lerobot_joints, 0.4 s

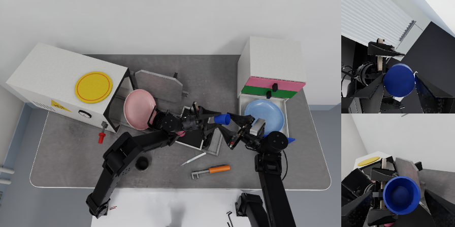R joints -8 53 30 23 -59 15, 297 -197 276, 64 77 -4, 73 -63 -28, 71. L joints -45 127 77 79 40 -142, 309 -179 266, 1 -93 37, 57 31 76, 40. Camera -3 3 982, 42 0 -91, 0 -100 0
{"right_j1.pos": -8.4, "right_j2.pos": 53.4, "right_j3.pos": 30.0, "right_j4.pos": 23.4, "right_j5.pos": -58.7, "right_j6.pos": 14.7, "right_grip.pos": 81, "left_j1.pos": -45.4, "left_j2.pos": 127.0, "left_j3.pos": 77.1, "left_j4.pos": 78.8, "left_j5.pos": 40.3, "left_j6.pos": -142.0, "left_grip.pos": 45}

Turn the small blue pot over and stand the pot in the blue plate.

{"right_j1.pos": -8.5, "right_j2.pos": 53.7, "right_j3.pos": 30.1, "right_j4.pos": 23.5, "right_j5.pos": -58.6, "right_j6.pos": 14.5, "right_grip.pos": 57, "left_j1.pos": -45.4, "left_j2.pos": 127.0, "left_j3.pos": 77.2, "left_j4.pos": 78.8, "left_j5.pos": 40.3, "left_j6.pos": -142.0, "left_grip.pos": 37}
